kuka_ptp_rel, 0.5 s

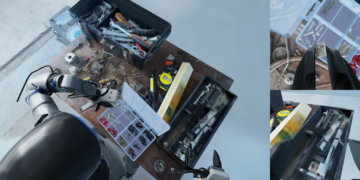R joints 5 -20 -56 -35 15 53 71, 228 -277 142, 89 36 -27, 36 -93 -4, 82. L joints -28 75 -12 -50 -83 76 -5, 174 96 61, 19 -50 -85, -89 -44 7, 14. Camera 116 -68 680, 26 19 -95, 60 -80 0

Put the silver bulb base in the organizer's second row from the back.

L: PTP_REL {A1 -13.51, A2 -5.90, A3 -15.76, A4 0.14, A5 9.20, A6 -1.93, A7 -10.76}
L: GRIP(0.0)
